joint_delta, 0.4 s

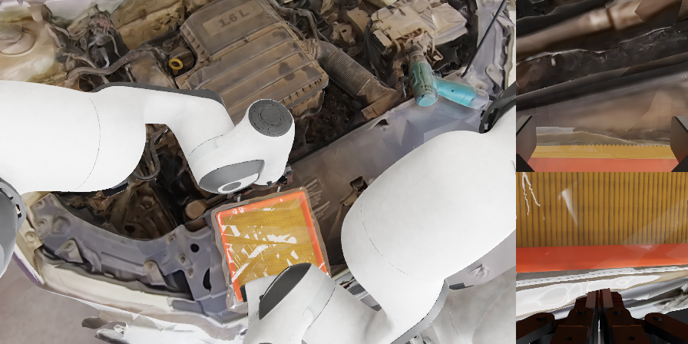R joints 27 16 48 -153 -60 142 82, 110 -46 18, 31 -17 -93, 2 -98 19, 1. L joints -12 30 -40 -122 36 139 -125, 352 -45 58, 2 6 -100, 7 -100 -6, 85. Camera 39 16 896, 39 -8 -92, -20 -98 0

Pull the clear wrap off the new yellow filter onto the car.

R491499492504497500485499 L495495501485503513488500
